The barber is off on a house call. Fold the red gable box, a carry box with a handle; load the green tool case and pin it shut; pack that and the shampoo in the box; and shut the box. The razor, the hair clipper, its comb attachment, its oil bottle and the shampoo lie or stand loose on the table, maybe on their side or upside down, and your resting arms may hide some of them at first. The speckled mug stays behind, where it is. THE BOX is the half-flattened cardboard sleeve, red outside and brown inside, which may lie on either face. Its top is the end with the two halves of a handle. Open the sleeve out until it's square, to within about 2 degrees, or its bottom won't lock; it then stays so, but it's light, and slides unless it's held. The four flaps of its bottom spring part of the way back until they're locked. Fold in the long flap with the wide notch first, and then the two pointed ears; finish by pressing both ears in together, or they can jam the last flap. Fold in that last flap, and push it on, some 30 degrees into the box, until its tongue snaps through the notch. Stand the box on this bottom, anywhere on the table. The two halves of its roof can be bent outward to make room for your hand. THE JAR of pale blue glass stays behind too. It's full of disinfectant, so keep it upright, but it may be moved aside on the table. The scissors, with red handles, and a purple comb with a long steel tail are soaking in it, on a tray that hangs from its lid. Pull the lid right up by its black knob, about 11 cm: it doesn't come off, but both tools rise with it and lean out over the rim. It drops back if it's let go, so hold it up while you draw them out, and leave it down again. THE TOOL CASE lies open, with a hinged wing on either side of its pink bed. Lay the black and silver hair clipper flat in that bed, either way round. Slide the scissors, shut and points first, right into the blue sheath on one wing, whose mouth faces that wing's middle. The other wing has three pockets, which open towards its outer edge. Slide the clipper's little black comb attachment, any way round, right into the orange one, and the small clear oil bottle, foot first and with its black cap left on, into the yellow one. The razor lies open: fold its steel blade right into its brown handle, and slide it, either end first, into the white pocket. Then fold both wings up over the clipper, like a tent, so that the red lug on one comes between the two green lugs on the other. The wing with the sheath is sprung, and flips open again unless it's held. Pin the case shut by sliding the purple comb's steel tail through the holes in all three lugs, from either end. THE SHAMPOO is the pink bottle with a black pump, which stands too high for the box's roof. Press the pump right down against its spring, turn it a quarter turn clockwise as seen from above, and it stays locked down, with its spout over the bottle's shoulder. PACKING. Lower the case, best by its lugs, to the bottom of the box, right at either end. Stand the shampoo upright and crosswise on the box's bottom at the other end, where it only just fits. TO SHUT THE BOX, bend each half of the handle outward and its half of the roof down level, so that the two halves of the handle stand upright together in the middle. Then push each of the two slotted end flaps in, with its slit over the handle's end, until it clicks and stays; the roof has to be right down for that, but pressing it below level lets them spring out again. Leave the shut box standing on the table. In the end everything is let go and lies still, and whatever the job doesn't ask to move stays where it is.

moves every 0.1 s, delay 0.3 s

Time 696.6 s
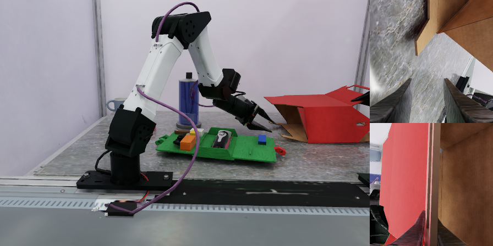C515 R643541486450525583542591498002 L572562470589545511546411496025

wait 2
L503504500
L507508500499500499500
L510512500499501498500
L510512501
L512507500
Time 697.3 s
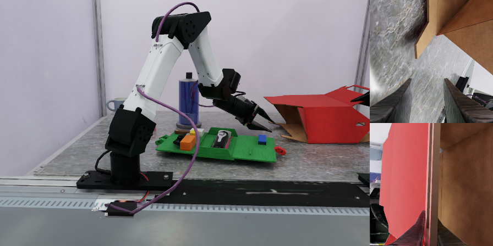C515 R643541486450525583542591498002 L572562470589545511546411496025

L512497501501502497500
L513493502503502497500
L513494503503501497500
L514497503503501497500
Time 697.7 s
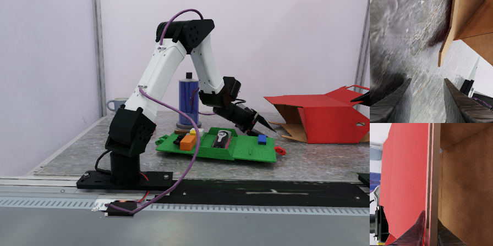C515 R643541486450525583542591498002 L573569470588546510547412500025

L514499502502501498500
L512498502502501498500
L509497502
L507497502
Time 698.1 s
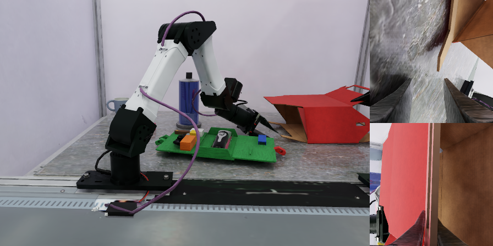C515 R643541486450525583542591498002 L574569470589545510545411499025

L506497501
L506497501
L506497501
L506497501
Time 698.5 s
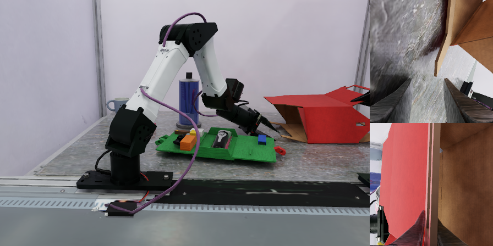C515 R643541486450525583542591498002 L576569470589544510544410498025

L504497501
L502498501
hold
hold
hold
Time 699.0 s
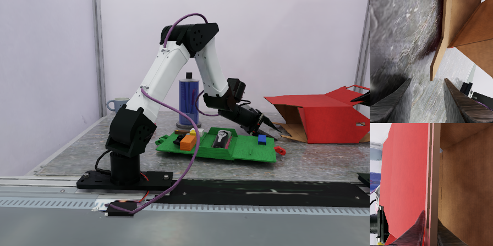C515 R643541486450525583542591498002 L577569470589544510544410497025

hold
L504500500
L508500500
L512500499
L513502497
L510503497
L508503498
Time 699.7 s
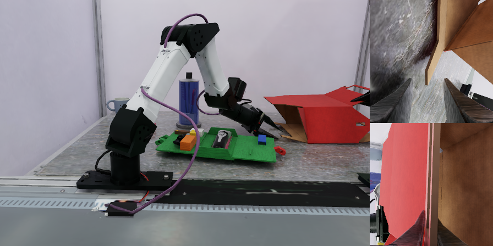C515 R643541486450525583542591498002 L579568471590543511543410496025

L507503499497499501500
L508503499
L506503498
L503503497
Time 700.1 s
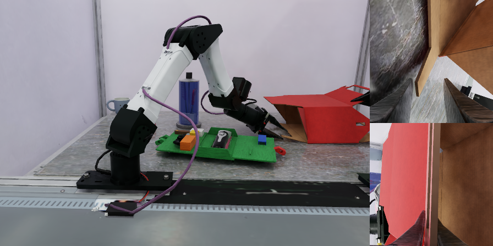C515 R643540486450525583542591499002 L582568470590542510543410495025

L500503497
L500502498498500501474
L500502498498500501474
L501501498498500501484
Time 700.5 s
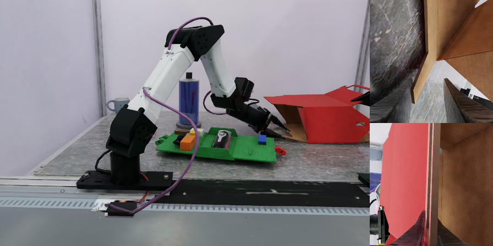C515 R643540486450525583542591499002 L584568470590542510543410495025

L500504497
L499506497
L500506497
L500506497
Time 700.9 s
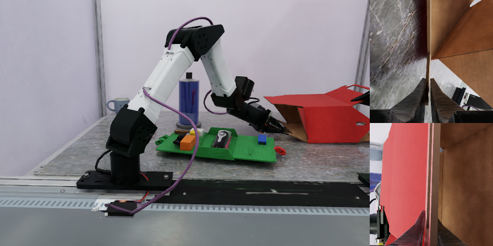C515 R643540486450525583542591499002 L585567470591541509542409496003

L500506497
L500506497
L500506497
L500506497
L500506497
L499506497
L499506497
L499506497
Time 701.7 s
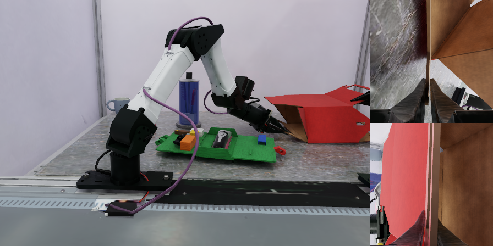C515 R643540486450525583542591499002 L585566470590542509542409497003

L499506497
L499506497
L499506497
R499499495500500499499 L499507497
R498498492500500498499 L498509497499499503498
R498496487 L498510497499499503498
R498495483 L497512497498499504498
R498497480 L495512498498499503498
R499499478 L493512499497499503498
R498500477 L492512501497498503498
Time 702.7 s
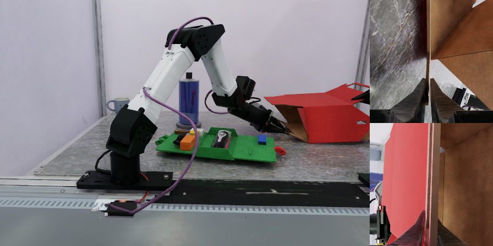C515 R643539485450525583544590499002 L586566470590542509542409496003

R497500475 L490512503497498503498
R496500474499498502499 L489512504497497503498
R495500474499497503499 L489512505497497503498
R495502479499497503499 L490512503497498503498
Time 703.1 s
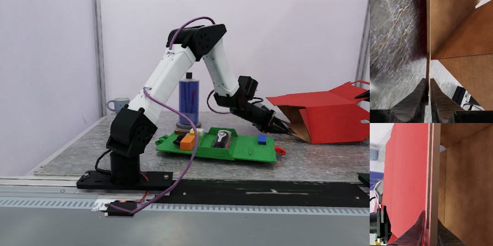C515 R644537481452526584546589499002 L587566468591542508542409495003

R495503480499497503499 L491512502497498503498
R495503481499497503499 L491511502497498503498
R494503480499497503499 L492511502497498503498
R493503480499497504499 L492511502497498503498
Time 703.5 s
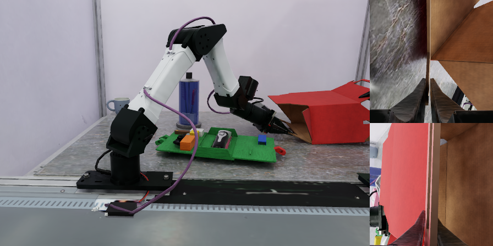C515 R644536476453526584547588498002 L587566468591542508542409494003

R493504480499497504499 L492511502497498503498
R493504480499497504499 L492511501497498503498
R493504482499497504499 L493510501498498503498
R493503485499497503499 L494510501498498503498
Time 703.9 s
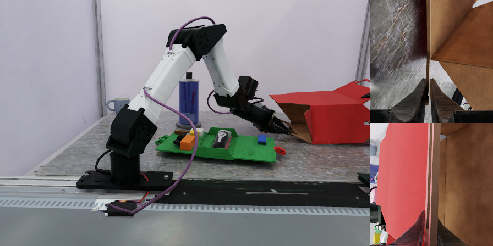C515 R644535473453527584547588498002 L587566468591542508542409495003

R494503488500497504499 L494510501498498503498
R494503489500497504499 L494510501498498503498
R494504490500497504499 L494510501498498503498
R494503491500497504499 L494510501498498503498
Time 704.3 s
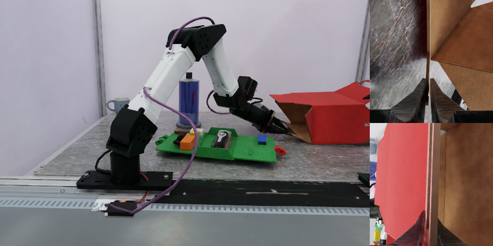C515 R644535471453527584547588498002 L587566468591542507542409495003

R493503491500497504499 L494510501498498503498
R493503492500497504499 L494510501498498503498
R493502494500497503499 L495510501498498503498
R493501496500497502499 L495510501499498503498
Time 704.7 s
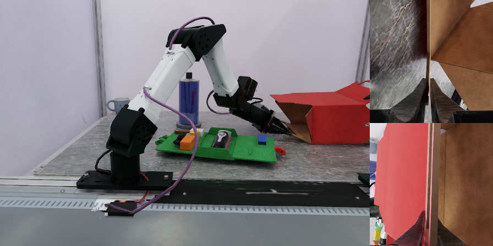C515 R644536470453527584546589498002 L586566468591542507542409495003

R494500498 L496510501499498503498
R495500498 L496510501499498503498
R495500499 L496510501499498503498
R495500499 L496510501499498503498
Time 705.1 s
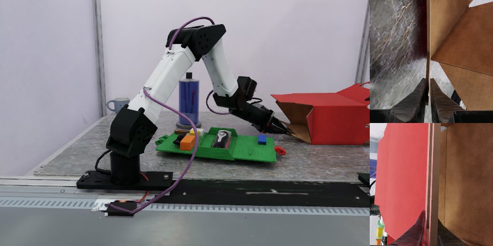C515 R644536469452526584545589498002 L586566468591541507542409496003

R496500499 L496510501499498503498
R496500499 L496510501499498503498
R496500499 L496510501499498503498
R497500500 L496510501499498503498
R497500500 L497510501499498503498
R497500500 L497510501499498503498
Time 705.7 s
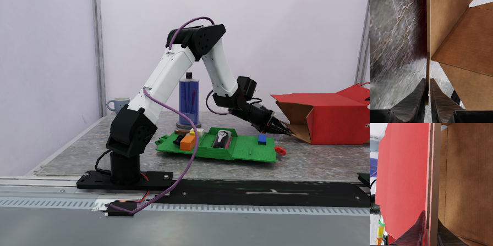C515 R644536469452526584545589498002 L586566468591541507542409496003

R497501497 L497510501499498503498
R498501495 L497510501499498503498
R498502492 L497510501499498503498
R498503490 L497509501499498503498
R499503491 L497509500499498503498
R499503494 L498509500499498503498
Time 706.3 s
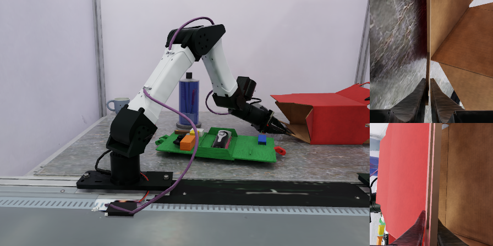C515 R643536468451526583545589499003 L586566468591541507542409496003

R500503497 L498510500499498504498
R500503498 L498510500499498504498
R500503498 L498509500499498503498
R500503498 L498509501500498503498
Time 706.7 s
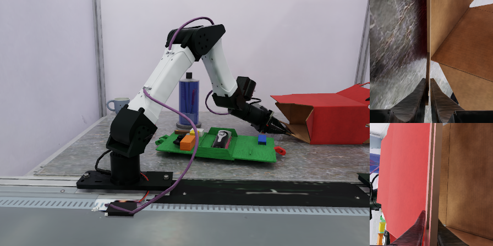C515 R643536466451525583544590499003 L586567468591541507542409496003

R500503498 L498509501500498503498
R500503498 L498509500499498503498
R500503498 L498509500499498503498
R500503498 L498510500499498504498
R500502499 L498508500500498503498
R500500500500500500499 L499506501500498503498
R500500500500500500539 L499504501
R500500500500500500539 L500503501500498502498
R503501501499502499531 L500503501
R510503504498505497500 L500503501
R510504491497511497500 L500503501
R509504476497515497500 L500503501
